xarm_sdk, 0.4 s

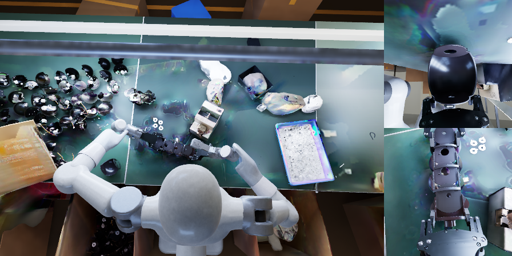R 287 -1 88, 16 69 -71, 97 -24 -1, 59. L 331 184 94, -21 -80 -57, 97 -22 -4, 59. Camera 62 5 1277, 29 1 -96, 3 -100 0
right.set_servo_cartesian([286.9, -0.5, 88.0, -179.2, -44.9, 75.7])
right.set_gripper_position(712)
left.set_servo_cartesian([330.5, 184.0, 94.4, -175.6, 55.5, 80.6])
left.set_gripper_position(710)

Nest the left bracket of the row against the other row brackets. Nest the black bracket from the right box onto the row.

right.set_servo_cartesian([289.2, 12.9, 88.5, -179.0, -45.5, 75.5])
right.set_gripper_position(223)
left.set_servo_cartesian([327.1, 172.7, 92.0, -175.0, 59.6, 81.1])
left.set_gripper_position(216)
